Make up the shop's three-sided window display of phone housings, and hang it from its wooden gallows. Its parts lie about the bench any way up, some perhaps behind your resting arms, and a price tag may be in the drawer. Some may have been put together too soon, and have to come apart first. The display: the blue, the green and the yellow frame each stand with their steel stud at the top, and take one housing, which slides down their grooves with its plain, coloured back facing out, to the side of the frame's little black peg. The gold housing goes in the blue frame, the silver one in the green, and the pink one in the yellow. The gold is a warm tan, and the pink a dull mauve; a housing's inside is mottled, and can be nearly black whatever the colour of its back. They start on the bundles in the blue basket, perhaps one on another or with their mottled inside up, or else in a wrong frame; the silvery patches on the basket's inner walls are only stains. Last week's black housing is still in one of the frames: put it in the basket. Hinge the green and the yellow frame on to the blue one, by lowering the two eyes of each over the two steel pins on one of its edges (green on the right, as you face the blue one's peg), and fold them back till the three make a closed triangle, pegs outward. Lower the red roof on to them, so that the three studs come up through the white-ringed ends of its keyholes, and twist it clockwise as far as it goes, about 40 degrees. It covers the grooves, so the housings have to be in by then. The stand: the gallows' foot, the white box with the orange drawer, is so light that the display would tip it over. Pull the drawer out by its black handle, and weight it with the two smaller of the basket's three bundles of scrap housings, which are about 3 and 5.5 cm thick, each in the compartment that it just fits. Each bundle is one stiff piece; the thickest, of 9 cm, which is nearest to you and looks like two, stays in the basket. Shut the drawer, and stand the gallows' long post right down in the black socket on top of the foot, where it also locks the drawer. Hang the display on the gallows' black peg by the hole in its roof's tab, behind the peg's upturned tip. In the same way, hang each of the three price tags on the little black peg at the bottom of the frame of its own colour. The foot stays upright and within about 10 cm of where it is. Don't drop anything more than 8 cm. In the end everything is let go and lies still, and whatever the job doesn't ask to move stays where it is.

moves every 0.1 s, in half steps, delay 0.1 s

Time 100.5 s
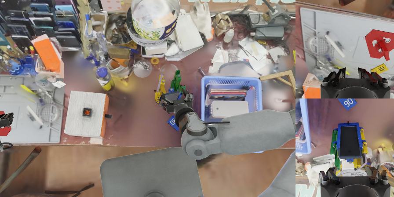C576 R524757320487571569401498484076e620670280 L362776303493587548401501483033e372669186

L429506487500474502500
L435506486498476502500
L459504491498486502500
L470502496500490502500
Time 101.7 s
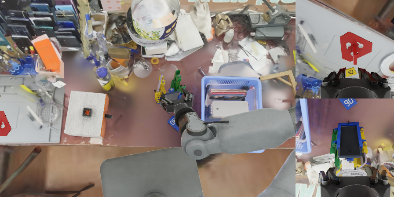C576 R524757321487571569401499483076e619667281 L340778298478588542410499457033e372669188

Re493484507 L486502500500494500500
L490502501
L492500499
L496500499
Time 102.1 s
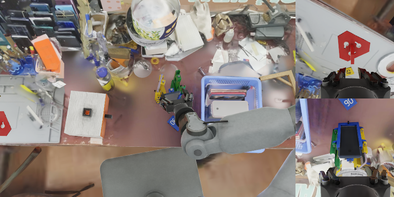C576 R524757321487571569401499483076e618665282 L338778298477588542411499455033e372670188

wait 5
R502520500500498500500 L500520500
R502534500 L500536498
R508542499498498498500 L501544492
R504536501 L499534494
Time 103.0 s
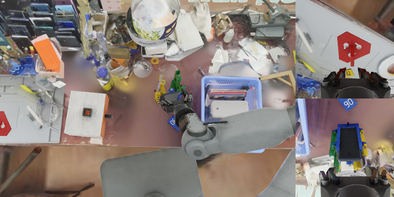C576 R523761320486571569402498482076e617667282 L338782298477588542411499454033e372671190

R504528501 L499526496
R502520500e489500509 L502518498
R502518500e489498509 L502516498
R502514502 L502516500
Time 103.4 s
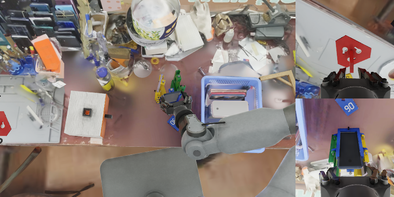C576 R524766320486572568402498481076e616668283 L338787297477588542411499454033e372672191

R502512502 L500516498
R502512502 L500514498
R502514500 L500512498
R502512500 L502512500
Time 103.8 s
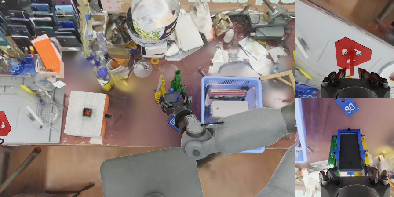C576 R524768320486572568402498481076e615668284 L338789297477588542411499454033e372673192

R502510500 L502510500
R502506502 L502506500
R502504502
R502504500500500498491 L500502498500498500491
